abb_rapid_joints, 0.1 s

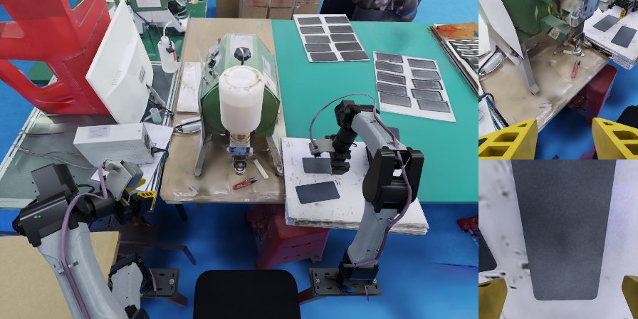R joints -2 118 100 -72 -1 -92, 394 -323 93, -1 2 -100, 100 -1 -1, 88. L joints 31 48 68 -88 57 64, 169 251 305, 61 -62 -50, -71 -71 1, 43. Camera -115 40 868, 55 -3 -84, -1 -100 2
T_ROB_R: MoveAbsJ [-2.2,118.3,99.9,-72.2,-0.7,-91.7], vmax, fine, tool0;
T_ROB_R: g_MoveTo 87.6;
T_ROB_L: MoveAbsJ [31.1,47.9,68.2,-88.3,57.3,64.0], vmax, fine, tool0;
T_ROB_L: g_MoveTo 42.8;

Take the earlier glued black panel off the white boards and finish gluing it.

T_ROB_R: MoveAbsJ [-2.1,118.5,97.0,-69.0,-0.2,-91.6], vmax, fine, tool0;
T_ROB_L: g_MoveTo 42.1;
